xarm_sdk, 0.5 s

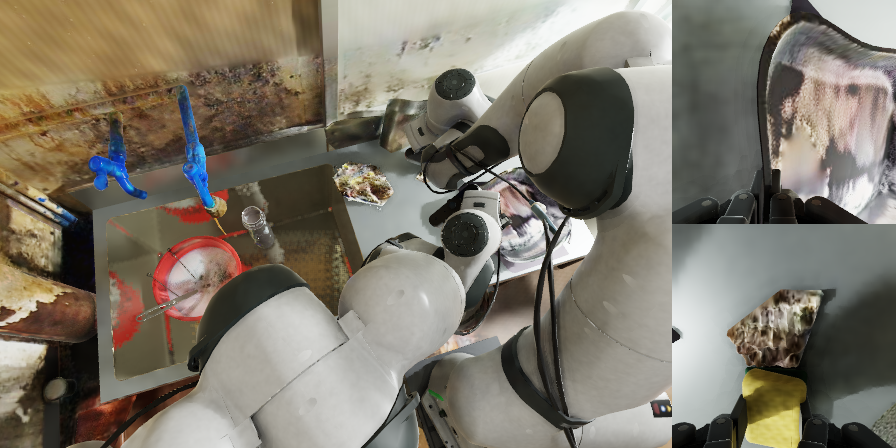R 550 -444 301, 13 -24 -96, 68 73 -9, 41. L 292 -453 329, 16 -53 -83, 24 -80 55, 9. Camera 114 -23 1135, 36 -11 -93, -29 -96 0
right.set_servo_cartesian([550.0, -444.0, 301.5, -174.9, 14.7, 138.1])
right.set_gripper_position(388)
left.set_servo_cartesian([292.4, -452.6, 329.2, 146.3, 0.1, 16.4])
left.set_gripper_position(84)

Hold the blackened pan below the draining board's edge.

right.set_servo_cartesian([549.9, -443.8, 301.5, -174.9, 14.6, 138.1])
right.set_gripper_position(9)
left.set_servo_cartesian([301.4, -329.6, 330.4, 146.7, 0.3, 14.7])
left.set_gripper_position(0)
